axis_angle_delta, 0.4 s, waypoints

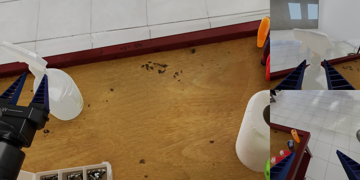R 432 -220 145, 78 12 -62, 15 -99 -1, 103. L 495 405 191, 88 -47 -2, -46 -89 3, 46. Camera 67 190 796, 48 3 -88, -25 -95 -17

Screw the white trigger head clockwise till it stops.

left position: -4.5 2.3 1.9; rotation: -0.16 0.99 0.05 25.6
